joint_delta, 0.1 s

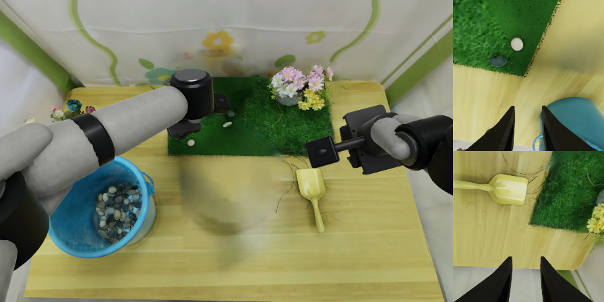R joints -84 63 -90 -118 2 30 -54, 391 -191 241, 15 0 -99, 96 25 14, 26. L joints -66 23 -78 -75 7 64 -61, 474 158 133, -10 18 -98, -94 -34 4, 25. Camera 219 35 731, 33 2 -95, 1 -100 -2

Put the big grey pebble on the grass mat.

R500500500500500500500499 L440634475357543487511501
